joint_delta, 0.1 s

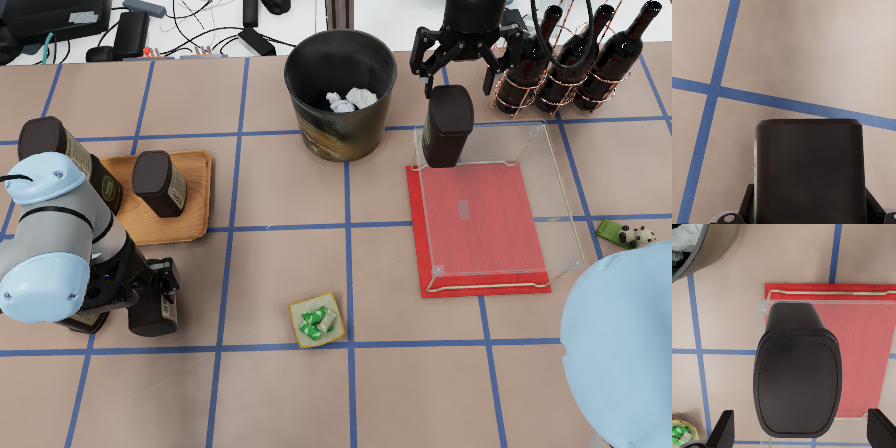R joints 95 -57 53 -73 -89 3, 644 -173 277, -24 0 -97, 3 -100 0, 87. L joints -75 -91 -126 -65 92 183, 380 344 79, -22 -5 -97, -20 98 0, 65. Camera 183 1 804, 42 3 -91, -1 -100 -4

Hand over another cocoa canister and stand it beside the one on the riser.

R500501500500500500499 L497503501501499501460
